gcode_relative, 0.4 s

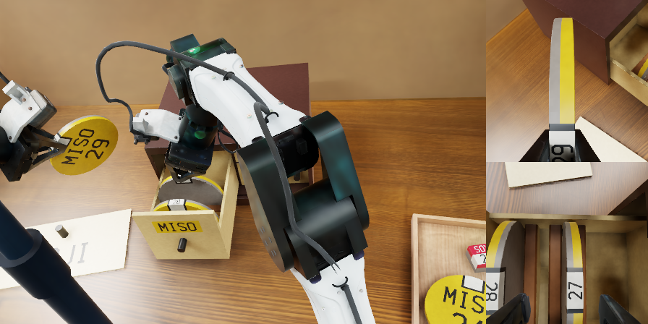R 343 82 194, 2 51 -86, 99 8 7, 40. L 316 278 270, 67 -32 -67, -60 -76 -25, 12. Camera -116 -201 700, 66 24 -71, 18 -97 -16

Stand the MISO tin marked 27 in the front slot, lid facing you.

T1 G91 G1 X-0.3 Y0.3 Z-0.9 A0.0 B0.0 C0.0 S39.6
T2 G91 G1 X0.0 Y0.0 Z0.0 A0.0 B0.0 C0.0 S0.0
